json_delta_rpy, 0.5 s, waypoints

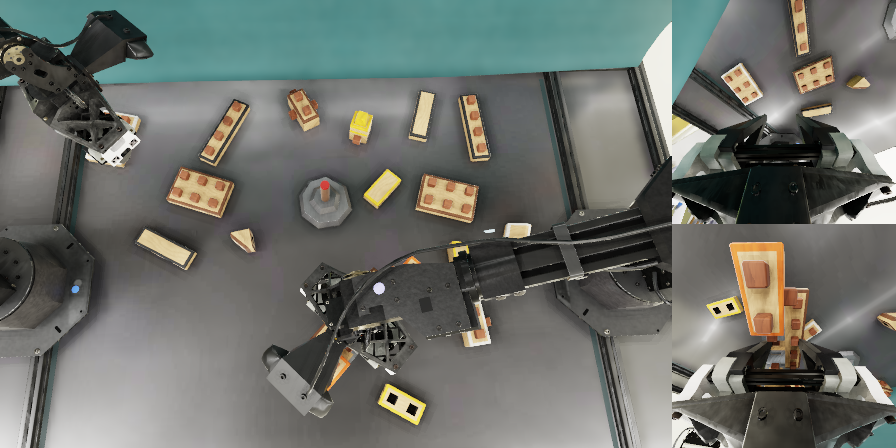R -72 -41 84, -2 -2 -100, 69 72 -3, 45. L 182 297 146, 2 -1 -100, -65 -76 -1, 50. Camera -120 -7 704, 29 -2 -96, -3 -100 1

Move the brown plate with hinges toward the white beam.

{"right": {"position": {"x": -48.8, "y": 36.7, "z": -15.0}, "rotation": {"roll": -1.2, "pitch": -0.3, "yaw": -30.1}, "grip": 0.00}, "left": {"position": {"x": -0.3, "y": -0.8, "z": 0.8}, "rotation": {"roll": -0.2, "pitch": -0.4, "yaw": 0.1}}}
